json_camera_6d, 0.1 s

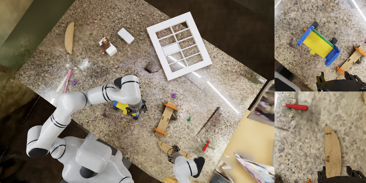R 196 345 1075, -1 11 99, -41 91 -10, 58. L 2 101 927, 7 35 93, 97 -24 2, 61. Camera 1163, 1 -11 -99
{"right": {"position": [0.196, 0.345, 1.075], "rotation": [0.912, 0.408, -0.039, -0.410, 0.906, -0.103], "gripper": 0.058}, "left": {"position": [0.002, 0.101, 0.927], "rotation": [-0.234, -0.903, 0.360, 0.970, -0.243, 0.022], "gripper": 0.061}}

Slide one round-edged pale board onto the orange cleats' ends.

{"right": {"position": [0.197, 0.344, 1.077], "rotation": [0.913, 0.406, -0.042, -0.408, 0.907, -0.101], "gripper": 0.059}, "left": {"position": [0.002, 0.101, 0.927], "rotation": [-0.235, -0.903, 0.360, 0.970, -0.243, 0.022], "gripper": 0.062}}
